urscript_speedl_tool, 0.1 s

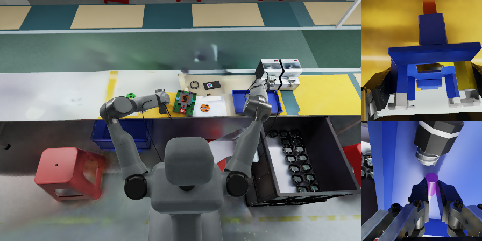R 600 1238 775, 43 90 10, -25 1 97, 13. L -148 1234 814, -10 86 51, -99 -1 -17, 76. Camera 1257, 0 88 47, 100 0 0

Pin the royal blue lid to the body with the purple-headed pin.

speedl(in_tool([-0.012, 0.031, -0.068, -0.23, 0.09, -0.40]), a=5) # right
rq_move(255) # right
speedl(in_tool([-0.098, -0.096, -0.122, 0.13, -0.13, 0.14]), a=5) # left
rq_move(103) # left
